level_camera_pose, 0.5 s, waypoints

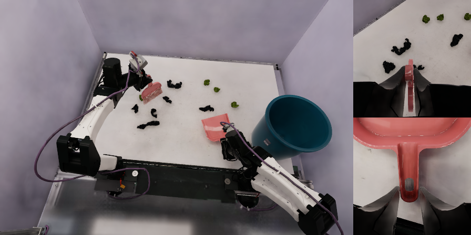R 255 908 284, -14 83 53, 97 0 25, 28. L -115 687 554, 73 29 62, 64 1 -77, 8. Camera 947, 1 89 46, 100 -1 0
R564727321486583553597500525028 L471672389573529562564501423008

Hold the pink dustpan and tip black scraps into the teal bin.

R560724327482568571597503522041 L471672389573529562564501423002
